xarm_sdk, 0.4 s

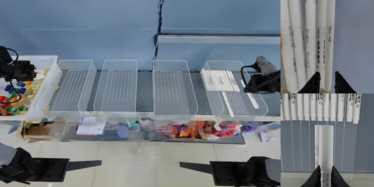R 313 -472 124, 24 0 -97, -1 -100 0, 12. L 471 606 54, 63 26 -73, 75 2 66, 20. Camera 46 -13 560, 49 2 -87, 2 -100 -1
right.set_servo_cartesian([312.8, -471.9, 123.5, -179.8, -14.1, -0.5])
right.set_gripper_position(111)
left.set_servo_cartesian([471.2, 605.7, 53.9, 138.0, -10.8, 101.0])
left.set_gripper_position(180)

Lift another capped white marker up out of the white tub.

right.set_servo_cartesian([311.6, -471.4, 91.0, -179.6, -13.9, -0.7])
right.set_gripper_position(0)
left.set_servo_cartesian([478.5, 609.0, 44.2, 138.0, -10.8, 99.9])
left.set_gripper_position(171)
